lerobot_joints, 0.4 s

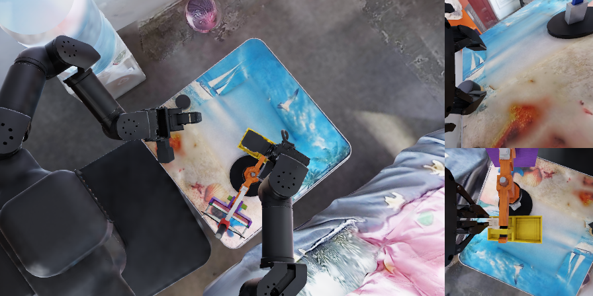R joints -67 -37 89 -85 7 26 71, 513 -170 196, 3 4 -100, 93 37 4, 6. L joints -54 43 -118 -113 -29 57 -22, 402 133 66, 58 -15 -80, -61 57 -55, 79. Camera 313 -153 1497, 7 9 -99, 78 -62 0
{"right_j1.pos": -67.2, "right_j2.pos": -36.9, "right_j3.pos": 88.9, "right_j4.pos": -84.7, "right_j5.pos": 6.6, "right_j6.pos": 26.4, "right_j7.pos": 70.8, "right_grip.pos": 6, "left_j1.pos": -54.1, "left_j2.pos": 42.8, "left_j3.pos": -117.6, "left_j4.pos": -113.1, "left_j5.pos": -29.4, "left_j6.pos": 57.1, "left_j7.pos": -22.5, "left_grip.pos": 75}

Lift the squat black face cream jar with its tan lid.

{"right_j1.pos": -67.2, "right_j2.pos": -36.9, "right_j3.pos": 88.9, "right_j4.pos": -84.7, "right_j5.pos": 6.6, "right_j6.pos": 26.4, "right_j7.pos": 70.8, "right_grip.pos": 6, "left_j1.pos": -59.5, "left_j2.pos": 42.0, "left_j3.pos": -120.9, "left_j4.pos": -112.9, "left_j5.pos": -28.6, "left_j6.pos": 55.5, "left_j7.pos": -32.0, "left_grip.pos": 76}
